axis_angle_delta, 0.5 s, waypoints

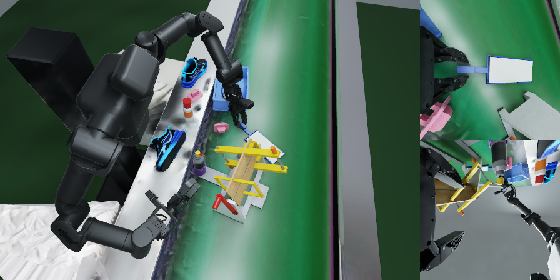R 300 -140 249, 47 85 23, -4 -24 97, 108. L 417 334 -7, 35 -25 -90, -57 -82 0, 35. Camera 441 -513 1197, -13 50 -86, 97 24 -1

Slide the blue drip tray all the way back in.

right position: 0.0 0.0 0.0; rotation: -0.76 0.65 -0.07 0.1
left position: 0.3 0.3 1.9; rotation: 0.41 0.32 -0.86 0.2; gripper: 0.0
